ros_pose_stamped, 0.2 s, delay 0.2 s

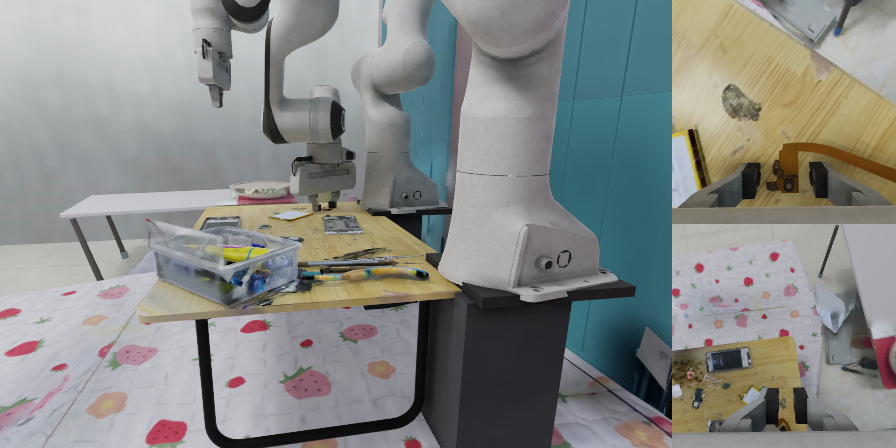R 413 -319 265, -1 0 -100, -9 -100 0, 12. L 158 -266 11, 0 0 -100, -81 -58 0, 42. Camera 297 720 198, -16 -96 -23, -99 17 0
right_pose: {position: {x: 0.4132, y: -0.3186, z: 0.2646}, orientation: {x: -0.999, y: 0.045, z: 0.006, w: 0.001}}
right_gripper: {position: 0.0124}
left_pose: {position: {x: 0.1583, y: -0.2665, z: 0.0108}, orientation: {x: 0.890, y: -0.457, z: -0.001, w: 0.000}}
left_gripper: {position: 0.0419}

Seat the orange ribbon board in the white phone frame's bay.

right_gripper: {position: 0.0150}
left_pose: {position: {x: 0.1584, y: -0.2664, z: 0.0098}, orientation: {x: 0.889, y: -0.458, z: 0.000, w: 0.000}}
left_gripper: {position: 0.0366}
